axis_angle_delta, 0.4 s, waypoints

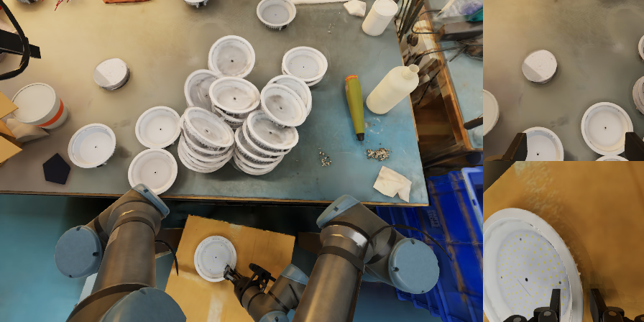R -98 48 -188, 29 45 -85, -45 -72 -53, 30. L 379 448 422, 48 0 -87, -1 -100 -1, 88. Camera 75 -5 761, 28 3 -96, 4 -100 -2

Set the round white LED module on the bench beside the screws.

right position: 0.0 0.0 0.0; rotation: -0.17 0.95 -0.27 0.1; gripper: 0.0
